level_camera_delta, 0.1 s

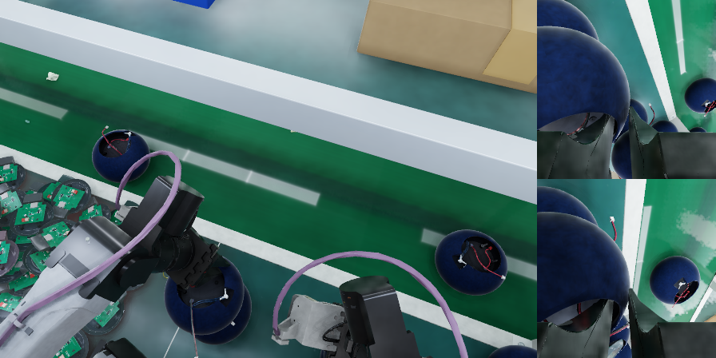R 166 619 102, 0 88 47, 26 -45 85, 14. L -85 609 199, 28 90 34, 62 -44 65, 13. Camera 809, 0 85 52, 100 0 0

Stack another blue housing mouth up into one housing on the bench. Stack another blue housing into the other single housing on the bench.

R500502499499500500486 L500500500500501500487
